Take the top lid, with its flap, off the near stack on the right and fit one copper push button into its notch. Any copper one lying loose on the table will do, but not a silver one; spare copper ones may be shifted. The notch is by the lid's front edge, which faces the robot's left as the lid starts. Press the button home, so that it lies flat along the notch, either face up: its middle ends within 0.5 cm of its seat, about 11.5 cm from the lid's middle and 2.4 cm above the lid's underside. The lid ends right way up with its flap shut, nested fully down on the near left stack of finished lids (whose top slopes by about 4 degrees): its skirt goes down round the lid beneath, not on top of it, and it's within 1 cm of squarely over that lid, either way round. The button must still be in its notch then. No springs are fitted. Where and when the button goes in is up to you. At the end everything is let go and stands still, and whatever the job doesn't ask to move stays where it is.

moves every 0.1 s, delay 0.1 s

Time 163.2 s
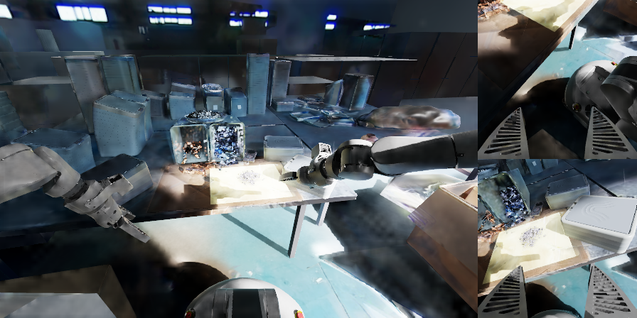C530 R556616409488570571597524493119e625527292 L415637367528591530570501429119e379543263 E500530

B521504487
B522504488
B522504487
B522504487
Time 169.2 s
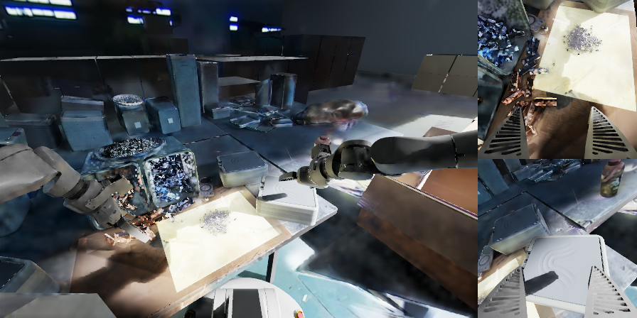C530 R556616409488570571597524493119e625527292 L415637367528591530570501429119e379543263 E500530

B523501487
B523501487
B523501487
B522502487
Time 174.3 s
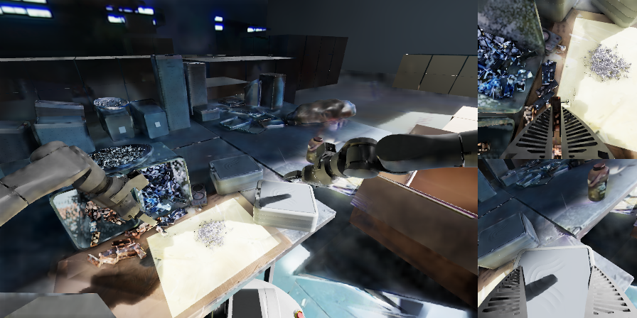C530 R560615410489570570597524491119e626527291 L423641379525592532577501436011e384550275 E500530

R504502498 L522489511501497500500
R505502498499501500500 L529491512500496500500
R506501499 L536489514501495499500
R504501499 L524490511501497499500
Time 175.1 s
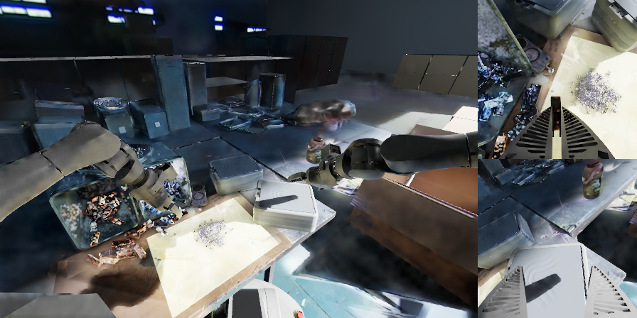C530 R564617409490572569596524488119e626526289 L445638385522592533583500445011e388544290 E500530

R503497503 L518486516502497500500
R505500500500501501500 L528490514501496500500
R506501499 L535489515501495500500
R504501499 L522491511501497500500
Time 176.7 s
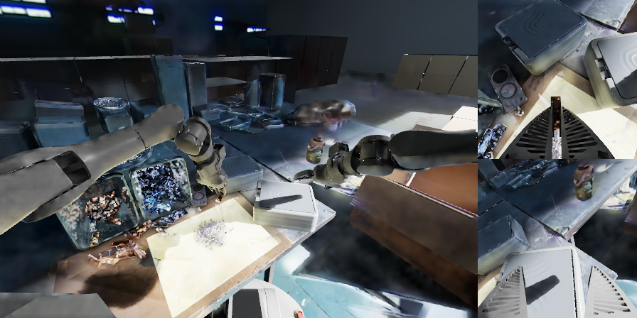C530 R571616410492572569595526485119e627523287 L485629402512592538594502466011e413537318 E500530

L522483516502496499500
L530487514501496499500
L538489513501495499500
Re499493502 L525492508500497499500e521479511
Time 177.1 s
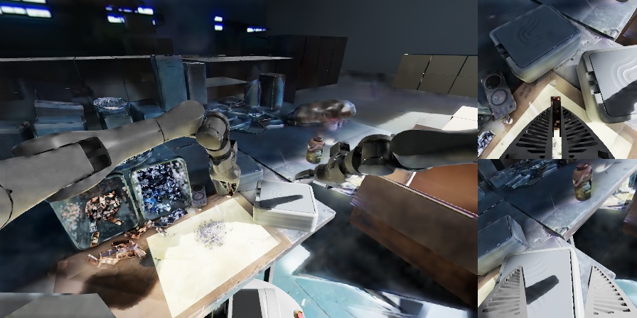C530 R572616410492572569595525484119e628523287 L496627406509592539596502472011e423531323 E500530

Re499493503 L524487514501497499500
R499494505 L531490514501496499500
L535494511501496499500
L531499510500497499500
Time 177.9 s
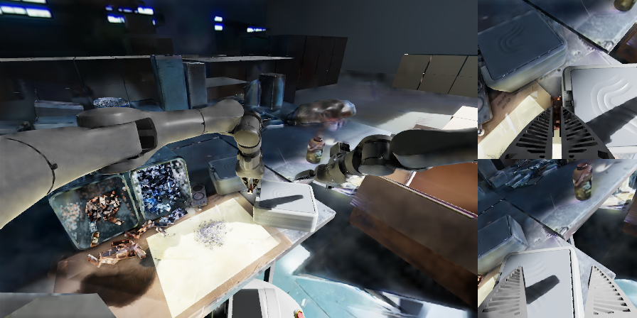C530 R572616410492572568595525485119e627522287 L514627414506591540598502481011e446522329 E500530

L512503503
Re499494503 L512504502500499499500e518491500
Re499494503 L510504502e517489499
R499496503 L510495507
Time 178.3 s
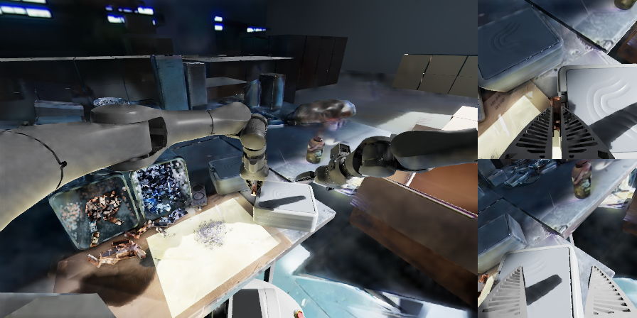C530 R572617409492573568595525484119e627521288 L518630415505591540598503482011e452521329 E500530

L509498504
L508501501500499499500
L508502501
L506502500e513493498
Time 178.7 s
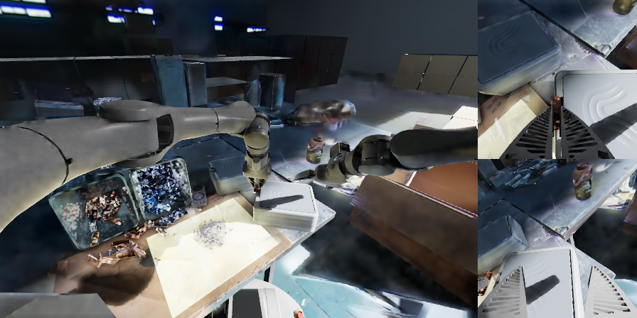C530 R572616410492572568595525485119e627520288 L520630417505591541599502483011e456519329 E500530

L504501499e509493499
L504492505
L505496501
L504497500
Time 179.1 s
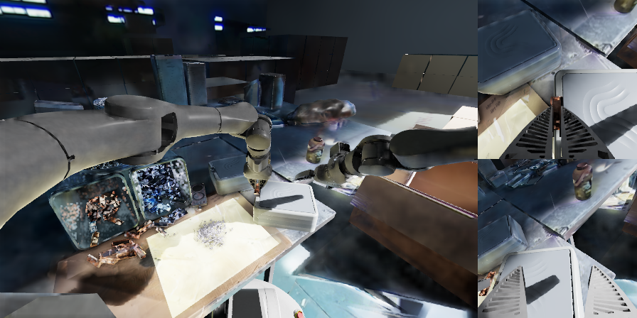C530 R572616410492572569596525485119e627520288 L521631417505591541599502483011e459518329 E500530

L504497500
L503498500
hold
hold
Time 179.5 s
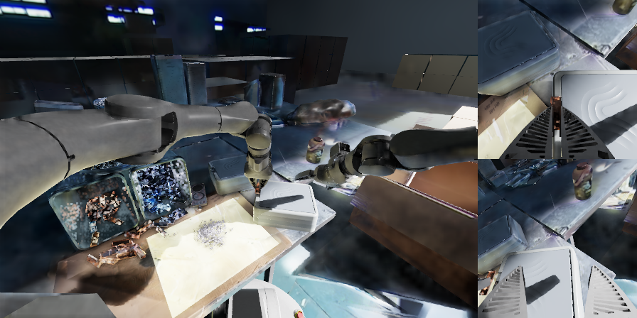C530 R572616410492572568595525485119e627520288 L521630417505591541599502483011e459518329 E500530

hold
L500505501
L500510502
L499513500
L498512499
L498509499
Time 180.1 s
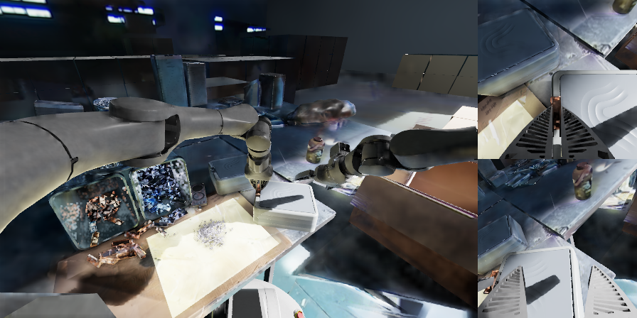C530 R572616410492572568595525485119e627520288 L522632417506591541599501483011e461519328 E500530

L498507500e507498499
L498505500e507497499
L500498503
L499499502500499500518
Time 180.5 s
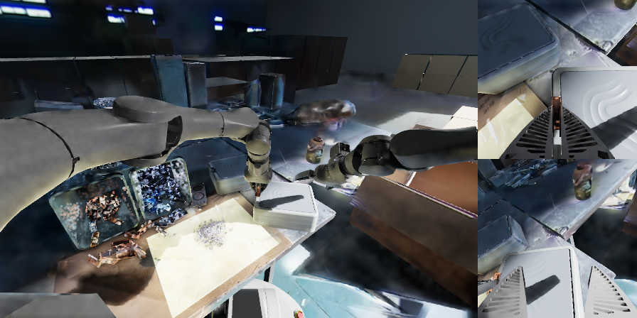C530 R572616410492572568595525485119e627520288 L522635417506591541599501483011e462519328 E500530

L499500501500500500518
L499496500500500501510
L498492500
L499493499500500500480
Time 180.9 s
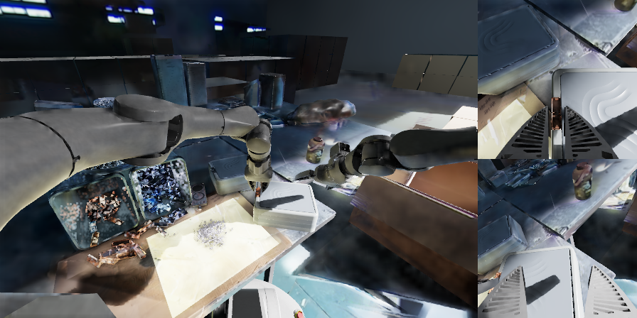C530 R572616410492572568595525485119e627520288 L522634417505591541599501484028e462518328 E500530

L500495497500500500480
L498500499500500500486
L499504501
L499506501e507497499
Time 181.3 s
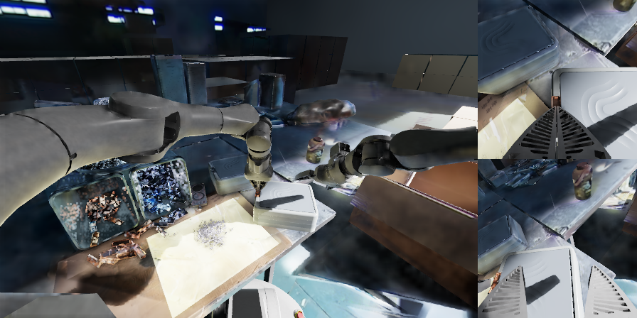C530 R572616410492572568595525485119e627520288 L522632416506591540599501483000e461517328 E500530

L498509500e508498498
L501501504
L500504502
L500506501
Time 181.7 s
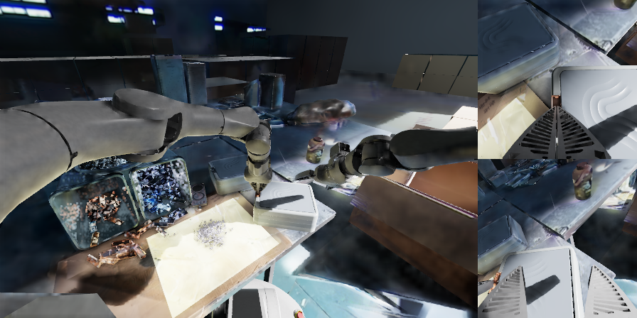C530 R572616410492572568595525485119e627520288 L522635416506591540599501483000e463517328 E500530

L499506501
L498504500
L498502500
L498502500
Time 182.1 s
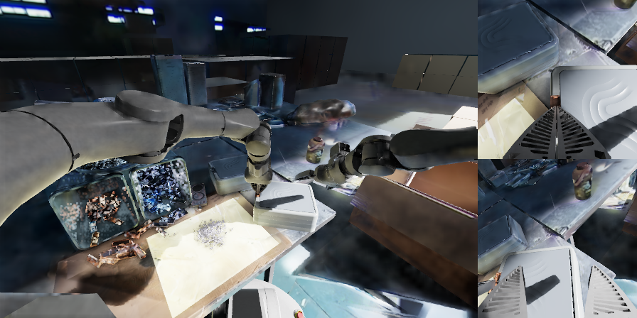C530 R572616410492572568595525485119e627520288 L522636416506591540599501483000e464517328 E500530

L498502501
L498502501
L498501500
hold
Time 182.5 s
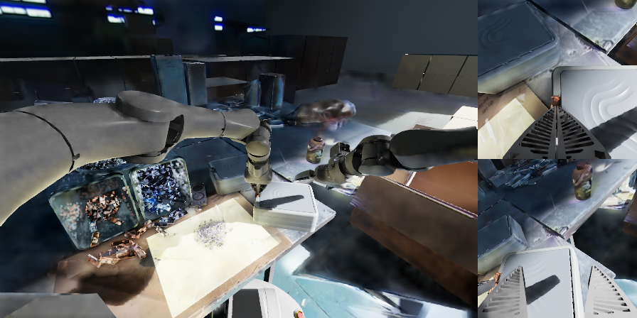C530 R572616410492572568595525485119e627520288 L522636417506591541599501483000e464517328 E500530

hold
hold
R499504500500501500493 L499487500501501500500
R499508500500501500493 L499474500501503500500
R499512499499500500488 L498477503503510498500
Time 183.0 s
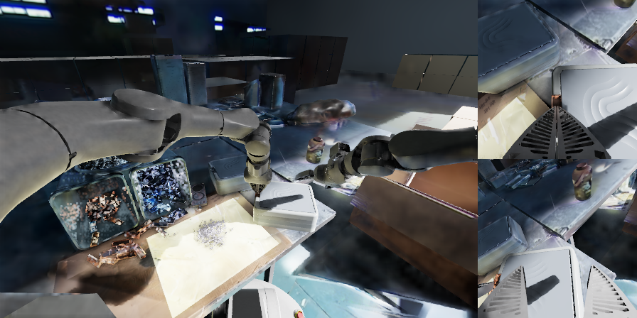C530 R572617410492572569595526484114e627520289 L521634416506591541598502482000e461516328 E500530

R500512499499500500491 L495488503505516496500
R499513500500500500489 L491497501504518496500
R498513500500500500493 L492498502504517496500
R498513500500500500493 L492499501504517497500
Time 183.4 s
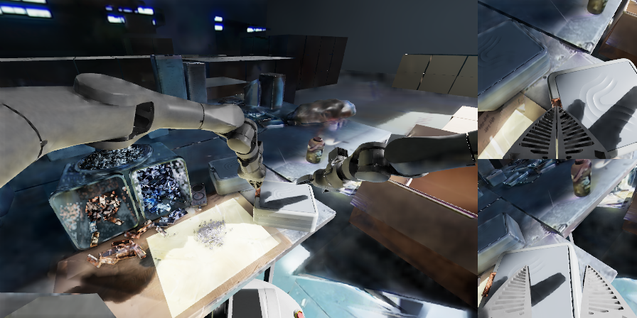C530 R572622410492573568595526483098e626522290 L520630416520588543592499460000e449511329 E500530

R498511500 L493500501504518496500
R498510500 L494500502505518496500
R498508501 L493499502505517496500
R498507502 L495499502504517496500
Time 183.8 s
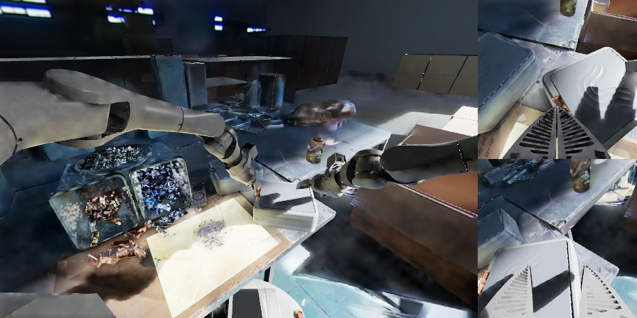C530 R572627409492573568595526483093e625523291 L518632416535584541577499436000e440511329 E500530

R498507502 L494500503504517496500e483508498
R497506502 L494501503505517496500e485512498
R497506502 L494507500504516495500
R497506502 L496511501503514496500
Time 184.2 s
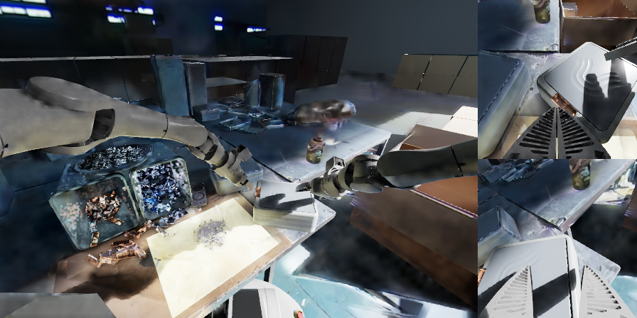C530 R572630409493573568595526483093e625524293 L515633416549579535558500418000e435514328 E500530

R498505502 L497513502503511497500
R498503502 L500512500502508498500
R498502502 L502510499501504499500
R497501502 L503508500
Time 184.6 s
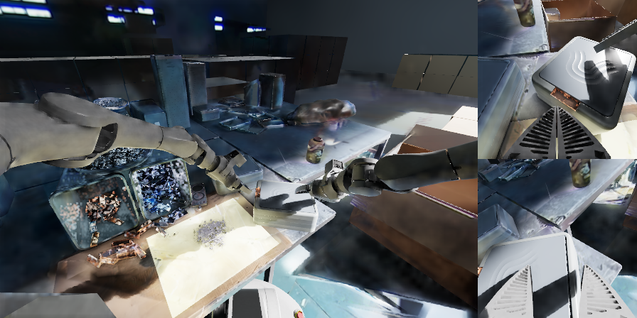C530 R571633409493573568595526483093e624525294 L514638416557577530546502411000e436520328 E500530

R497500502 L502508499
R498500502 L502507499
R498500502 L502506499
R498500502 L502505499
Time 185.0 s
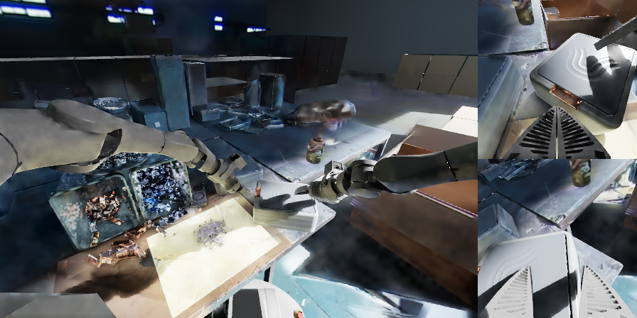C530 R571634409493573568595526483093e624526294 L514641416557576530545502411000e437522329 E500530

R498500502 L502506500
R498499502 L502504500
R498498502 L502501499
R498498502
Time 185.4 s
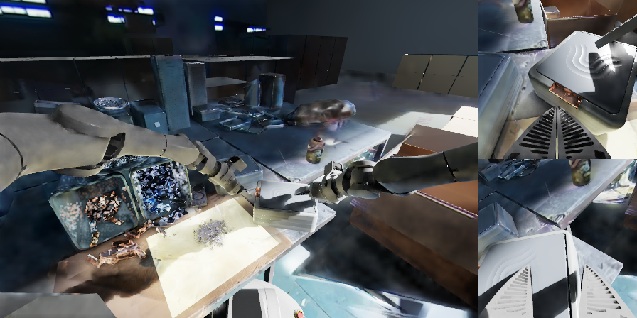C530 R571634409493573568595526483093e624526294 L515643416557577530545502411000e438524329 E500530

R498498502
R498499501
R499499501
hold
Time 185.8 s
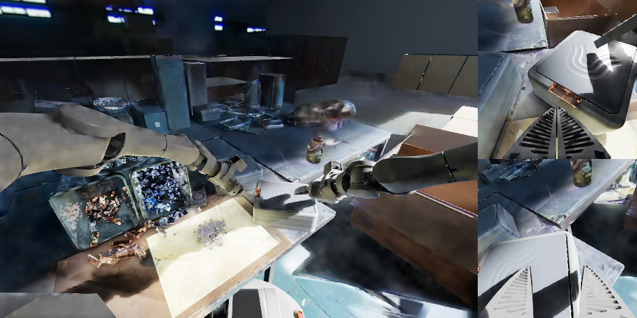C530 R571634410492573568595526483093e624526294 L515643416557576530545502411000e438524329 E500530

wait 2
R497500501 L503499500
R495500501 L505500499
R494501501 L507500498
R495501500500500500500 L508500498500499500500
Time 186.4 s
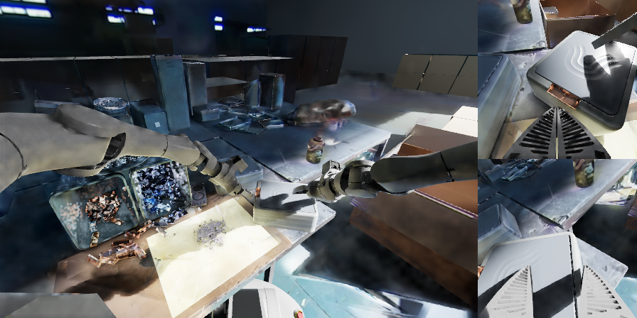C530 R569633411492572569595526484093e623526295 L516643415557576530545502411000e438524329 E500530

R495502500 L508499498
R494502500499499500500 L509499498
R494502499 L508498498
R494501498 L508498497
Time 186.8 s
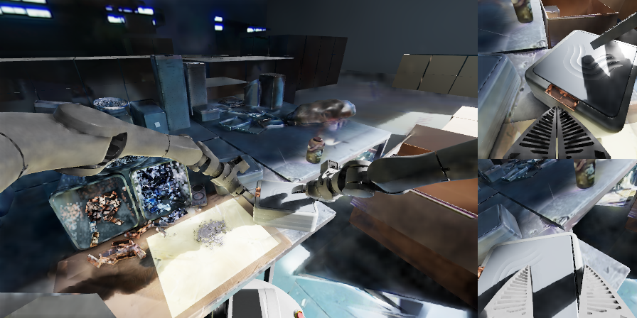C530 R569634412493572569596525484093e622526296 L517644416556577531546503411000e439523329 E500530

R494497497 L507493497
R494492497 L507489497
R494485498 L507482498
R494482498 L508477499
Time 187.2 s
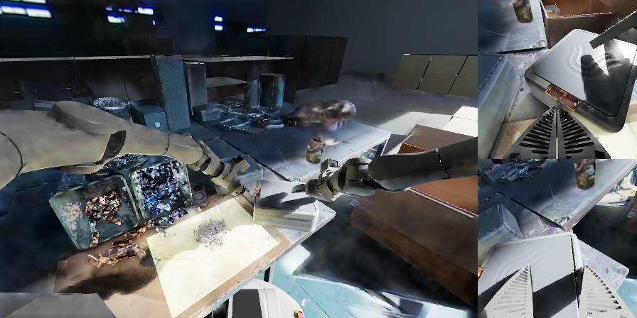C530 R568632411492572569596525484093e623525296 L517642415555577531546503411000e438522329 E500530

R493468497 L507463498500499498500
R492456495 L505450497
R482458488500495501500 L495452483
R473466480500491501500 L485460469e449474481
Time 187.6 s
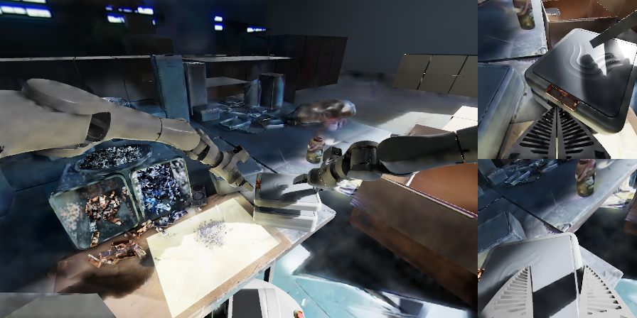C530 R567619410492573568596525485093e625521292 L515630413555577531547503412000e431513327 E500530

R471478477500490501500 L483472465e451484479
R473485480500491501500 L486479469
R474489479499491501500 L487483470500499498500
R481493485499493501500 L493487480
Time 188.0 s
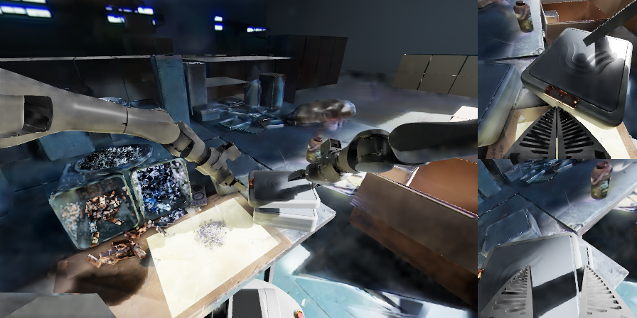C530 R559610403485572567597525495093e627518287 L507621400555577532547503412000e414506319 E500530

R480493485500493501500 L493487480
R476492480500492501500 L489486474
R474492478499492502500e502490495 L487485472
R480494484499494502500e500489498 L493487482500499498500
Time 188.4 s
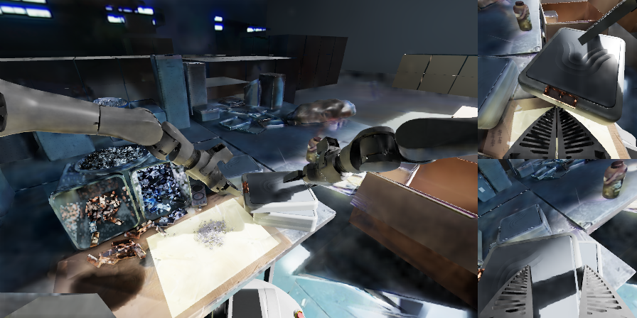C530 R553608397479573566597524504093e628517285 L501618390555577532548502412000e404503313 E500530

R481490489500495501500 L494489486e483501484
R481492488499495501500 L494491484e483502484
R483496486499495501500 L496492484
R485498487499495501500 L498492488
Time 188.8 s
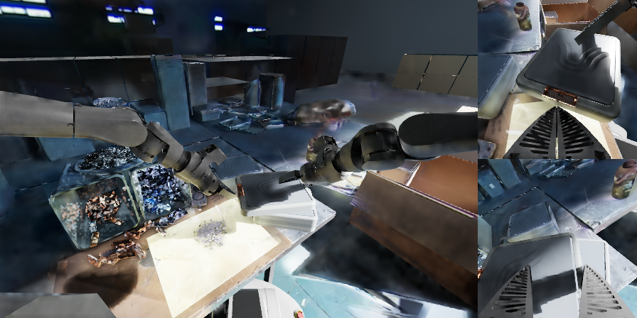C530 R548605394476572565597524509093e629514284 L497616383555577532549501413000e397503306 E500530

R487499488499496501500 L499491492
R488499489499497501500 L500492493
R489499489499497501500e499492500 L500493494
R490500490499497501500e499490501 L501494495
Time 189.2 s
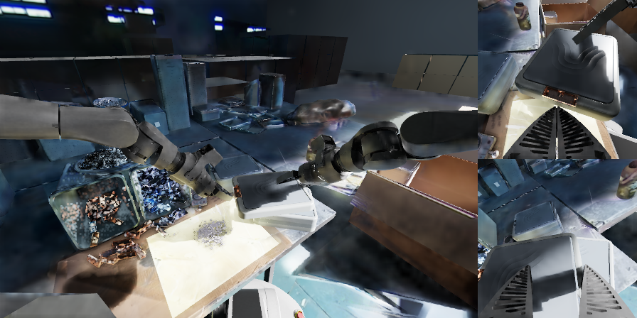C530 R545604392474572564596524512093e629514284 L495614380555577532549501413000e394503302 E500530

R488495494499497502500 L501494495501500499500
R489496493499497502500 L501495493
R490499492499497501500 L502495495
R491501492 L503495498
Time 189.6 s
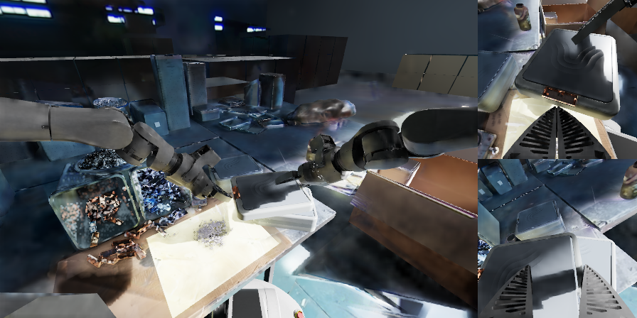C530 R544603391472572563596524514093e628511284 L493613378555577533549502413000e392503300 E500530

R492501493 L503496499
R493501493 L504496500
R494501493 L504496500
R494501493 L505496500
R494502493 L505496500
R494502494 L505496500
R494502493 L505496500
R494502493 L505496500
R494502494 L505496500
R494502494 L505496500
R494502493 L505496500
R494502493 L505496500
R494502494 L505496500 B501502506
R494502494 L505496500 B501504512
R494502493 L505496500 B500507517
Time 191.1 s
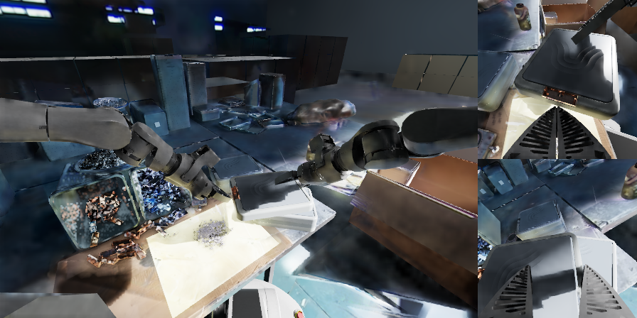C530 R543602390472572563596524515093e628511284 L493613377555577533550502413000e392503299 E500530

R494502493 L505496500 B499509519
R494502494 L505496500 B499511520
R494502494 L505496500 B498512520
R494502493 L505496500 B498512520
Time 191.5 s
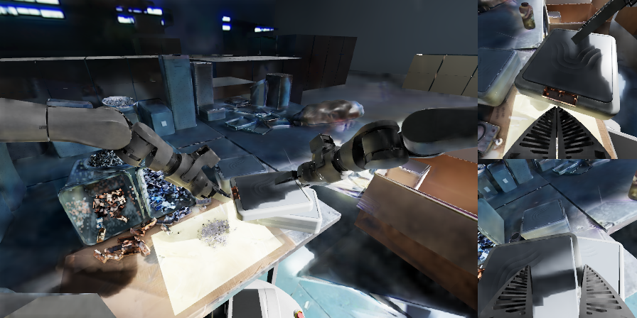C530 R543602390472572563596524515093e628511284 L493613377555577533550502413000e392503299 E500530

R494502493 L505496500 B498512520
R494502494 L505496500 B498512520
R494502494 L505496500 B498512520
R494502493 L505496500 B498512520
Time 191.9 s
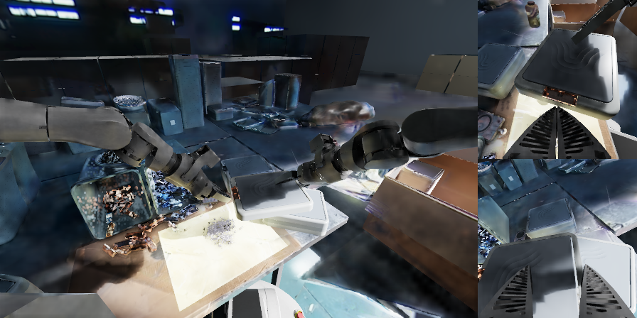C530 R543602390472572563596524515093e628511284 L493613377555577533550502413000e392503299 E500530

R494502493 L505496500 B498512520
R494502494 L505496500 B498513520
R494502494 L505496500 B498513520
R494502493 L505496500 B498513520
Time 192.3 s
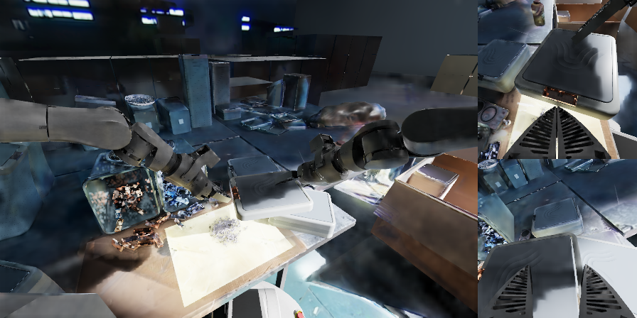C530 R543602390472572563596524515093e628511284 L493613377555577533550502413000e392503299 E500530

R494502493 L505496500 B498512520
R494502494 L505496500 B498512520
R494502494 L505496500 B498512520
R494502493 L505496500 B499512520
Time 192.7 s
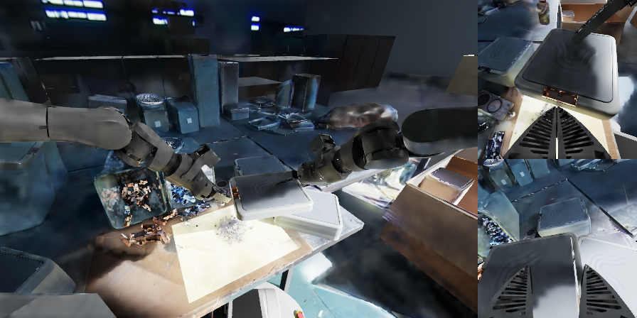C530 R543602390472572563596524515093e628511284 L493613377555577533550502413000e392503299 E500530

R494502493 L505496500 B499512520
R494502494 L505496500 B499512520
R494502494 L505496500 B498512520
R494502493 L505496500 B498512520
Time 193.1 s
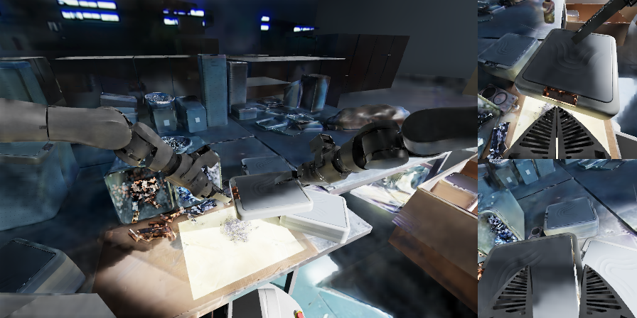C530 R543602390472572563596524515093e628511284 L493613377555577533550502413000e392503299 E500530

R494502493 L505496500 B498512520
R494502494 L505496500 B498512520
R494502494 L505496500 B498512520
R494502494 L505496500 B499513520
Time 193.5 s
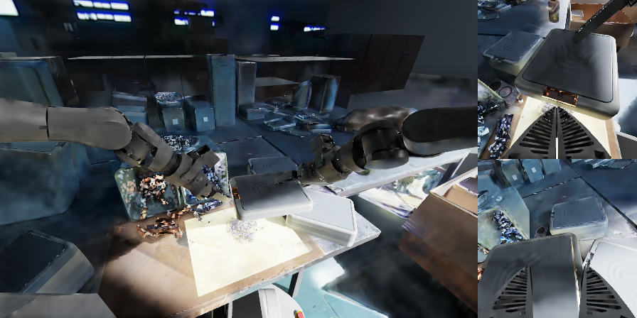C530 R543602390472572563596524515093e628511284 L493613377555577533550502413000e392503299 E500530

R494502494 L505496500 B499513520
R494502493 L505496500 B499513520
R494502493 L505496500 B499512519
R494502494 L505496500 B498512520
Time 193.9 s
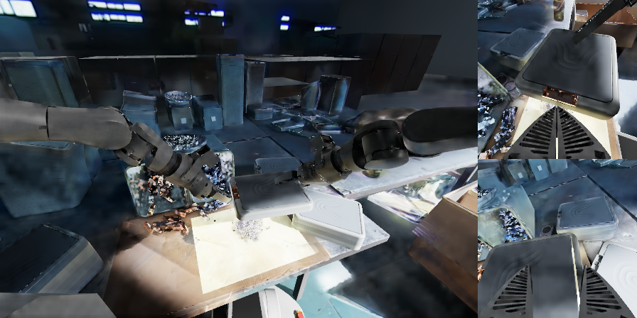C530 R543602390472572563596524515093e628511284 L493613377555577533550502413000e392503299 E500530

R494502494 L505496500 B498512520
R494502494 L505496500 B498512520
R494502494 L505496500 B499512520
R494502494 L505496500 B499512520
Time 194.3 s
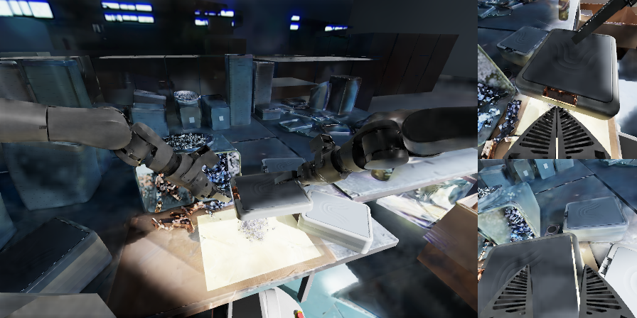C530 R543602390472572563596524515093e628511284 L493613377555577533550502413000e392503299 E500530

R494502494 L505496500 B499512520
R494502494 L505496500 B499512520
R494502494 L505496500 B499512520
R494502494 L505496500 B499512520
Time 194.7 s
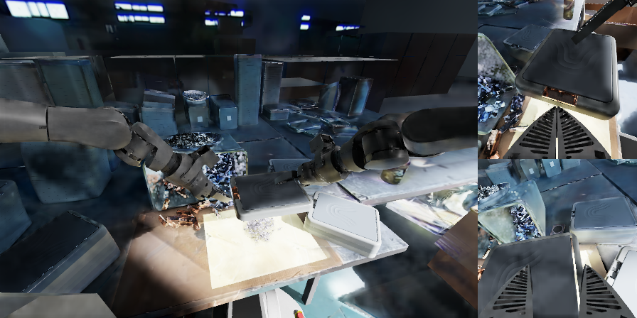C530 R543602390472572563596524515093e628511284 L493613377555577533550502413000e392503299 E500530

R494502494 L505496500 B499512520
R494502494 L505496500 B498512520
R494502494 L505496500 B498512520
R494502494 L505496500 B498512520
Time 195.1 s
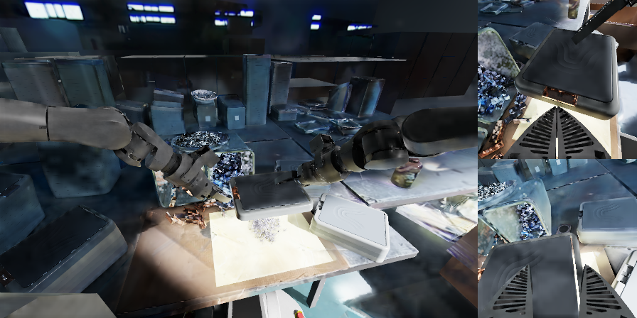C530 R543602390472572563596524515093e628511284 L493613377555577533550502413000e392503299 E500530

R494502494 L505496500 B498512520
R494502493 L505496500 B499512520
R494502493 L505496500 B498512520
R494502494 L505496500 B498512520
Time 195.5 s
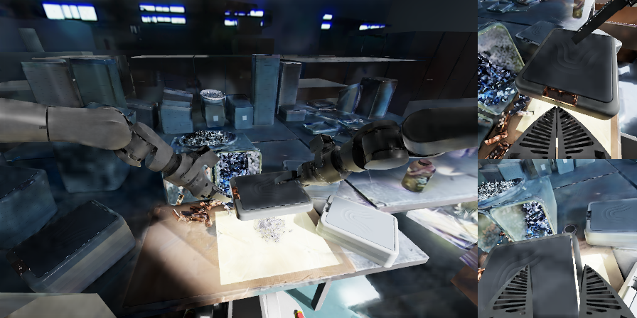C530 R543602390472572563596524515093e628511284 L493613377555577533550502413000e392503299 E500530

R494502494 L505496500 B498512520
R494502494 L505496500 B498512520
R494502494 L505496500 B498512520
R494502494 L505496500 B498512520
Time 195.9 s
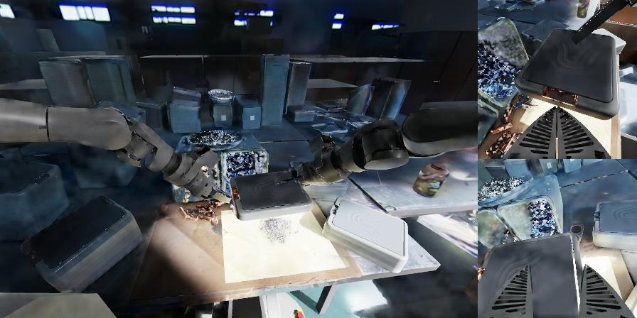C530 R543602390472572563596524515093e628511284 L493613377555577533550502413000e392503299 E500530

R494502494 L505496500 B498512520
R494502494 L505496500 B498512520
R494502494 L505496500 B498511520
R494502494 L505496500 B497511520
